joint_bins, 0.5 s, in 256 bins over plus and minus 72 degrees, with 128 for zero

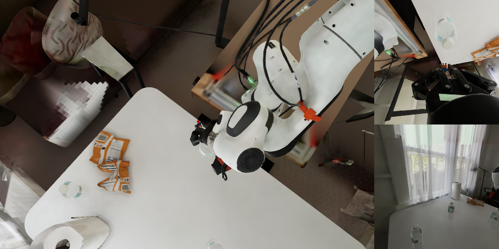R joints -21 -36 19 -162 -25 115 120, 277 -133 225, -22 -54 -82, 93 -37 -1, 22. Camera 508 -18 1145, -22 -16 -96, -59 80 0

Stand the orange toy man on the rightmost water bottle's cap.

125 147 147 144 123 107 151 0
